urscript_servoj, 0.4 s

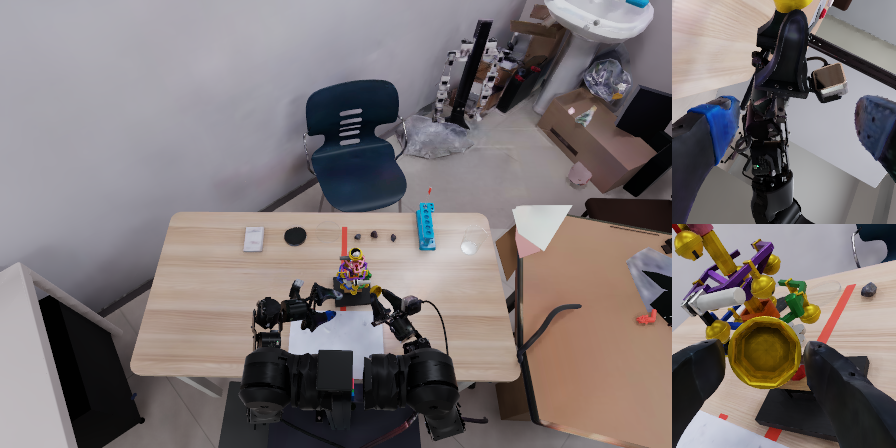R joints -13 16 -11 76 30 33 20, 302 -92 156, 86 52 -1, 45 -76 -47, 38. L joints 5 -10 -8 104 -82 31 79, 243 29 212, 27 -88 -39, 41 -26 87, 64. Camera -139 9 1249, 53 2 -85, 1 -100 -2
servoj([-0.2202, 0.2864, -0.1895, 1.3274, 0.5299, 0.5751, 0.3559]) # right
rq_move(147) # right
servoj([0.0913, -0.1811, -0.1319, 1.8160, -1.4334, 0.5443, 1.3860]) # left
rq_move(76) # left

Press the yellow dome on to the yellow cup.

servoj([-0.2163, 0.2621, -0.3873, 1.2275, 0.3928, 0.6237, 0.7746]) # right
rq_move(255) # right
servoj([0.0839, -0.1719, -0.1202, 1.8097, -1.4291, 0.5441, 1.3793]) # left
rq_move(77) # left
